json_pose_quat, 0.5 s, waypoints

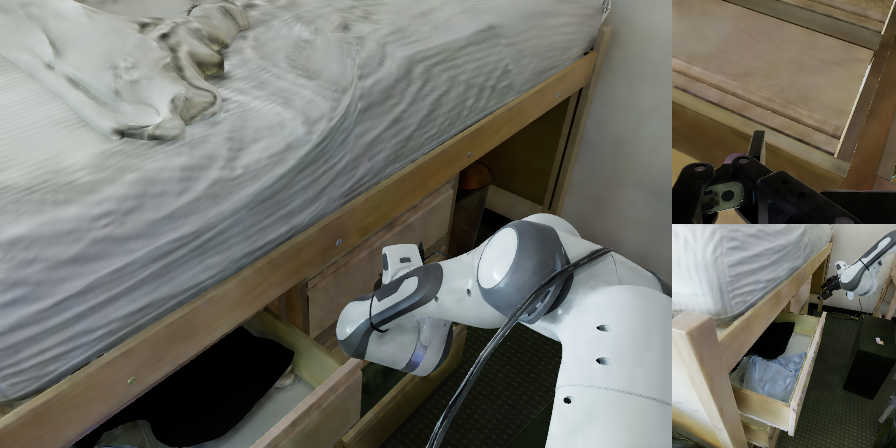R 724 -260 -338, 74 -6 -67, -30 86 -41, 88. Camera -45 240 535, 70 -38 -60, -48 -88 0
{"arm": {"position": [0.724, -0.260, -0.338], "rotation": [0.384, -0.225, 0.886, -0.132], "gripper": 0.088}}

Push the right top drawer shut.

{"arm": {"position": [0.725, -0.258, -0.341], "rotation": [0.384, -0.227, 0.886, -0.130], "gripper": 0.089}}
